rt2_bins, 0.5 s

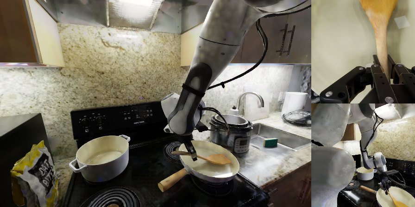R 505 -28 114, -16 -35 -92, -92 38 1, 17. Camera 100 381 536, 87 -43 -24, -45 -89 -3

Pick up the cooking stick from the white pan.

0 128 127 127 126 130 129 255
